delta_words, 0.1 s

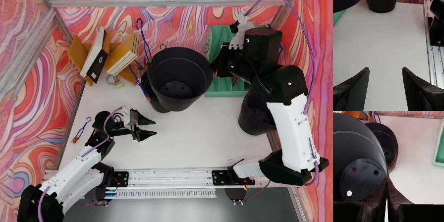R 160 406 427, -33 39 86, 94 23 26, 1. L -61 636 290, 98 2 17, 17 -2 -99, 48. Camera 849, -1 86 50, 100 1 0

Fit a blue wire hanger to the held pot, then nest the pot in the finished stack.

R left 2 up 16 away 32 tipaway 4 cw 14 tipleft 1 close 1 L down 1 tipaway 0 open 1
